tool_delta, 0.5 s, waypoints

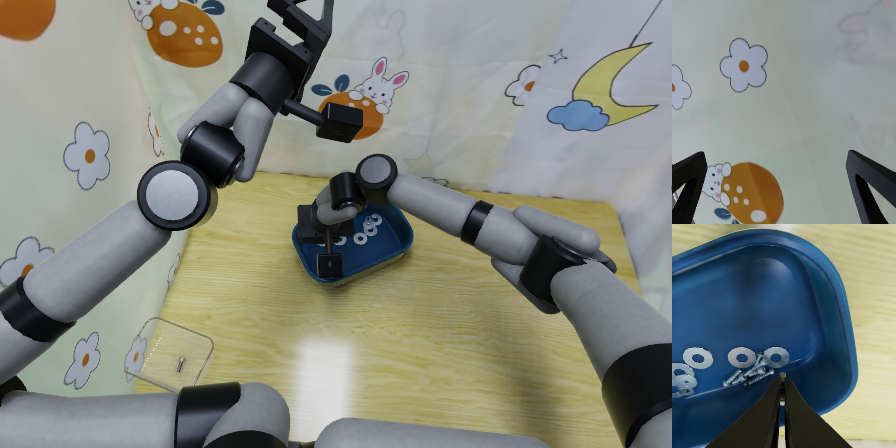R -27 731 428, -9 99 13, -99 -8 -10, 3. L -27 283 449, 46 -8 88, -32 91 25, 89. Camera 830, 0 84 54, 100 0 0

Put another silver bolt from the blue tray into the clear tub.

R622655501486503530497 L500500500500500500499
